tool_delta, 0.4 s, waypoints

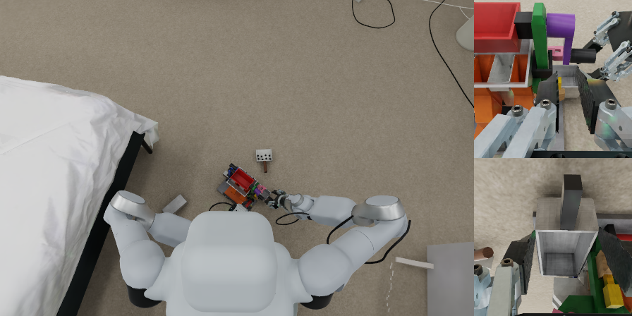R 163 1433 311, -41 85 34, -63 1 -77, 55. L 62 1305 257, 57 48 67, 76 0 -64, 18. Camera 1495, 0 94 34, 100 0 0

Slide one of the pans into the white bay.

R534502486501496498459 L500500500500500500501
